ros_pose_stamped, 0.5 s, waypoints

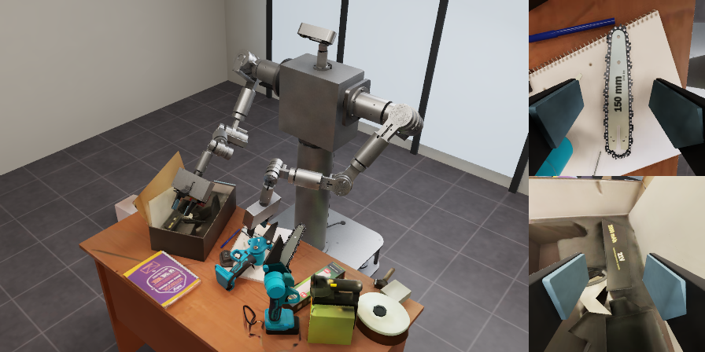R 579 -221 121, 69 4 -73, 19 -97 12, 54. L 414 33 64, 0 -26 -97, -100 1 0, 65. Camera 1501 1045 1330, -62 -55 -56, -67 75 0
right_pose: {position: {x: 0.5789, y: -0.2211, z: 0.1212}, orientation: {x: 0.922, y: 0.113, z: 0.370, w: 0.022}}
right_gripper: {position: 0.0545}
left_pose: {position: {x: 0.4145, y: 0.0332, z: 0.0643}, orientation: {x: 0.699, y: -0.703, z: 0.091, w: 0.092}}
left_gripper: {position: 0.0648}

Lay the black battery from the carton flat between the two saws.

right_pose: {position: {x: 0.6071, y: -0.2235, z: 0.0977}, orientation: {x: 0.927, y: 0.078, z: 0.366, w: 0.035}}
right_gripper: {position: 0.0454}
left_pose: {position: {x: 0.4107, y: 0.0283, z: 0.0248}, orientation: {x: 0.696, y: -0.706, z: 0.088, w: 0.095}}
left_gripper: {position: 0.0540}
